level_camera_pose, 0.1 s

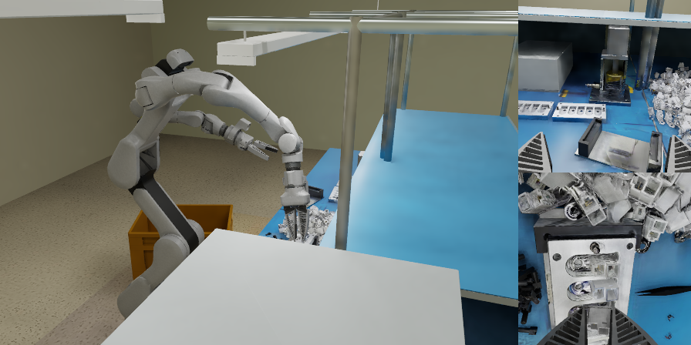R 142 773 1446, 8 93 -36, 90 -22 -37, 23. L 57 649 2027, 87 36 -33, -34 -2 -94, 119. Camera 848, 0 34 94, 100 0 0
R536693612508593464590478463023 L514662757587536467466498406119

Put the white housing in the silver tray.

R536693612508593464590478463017
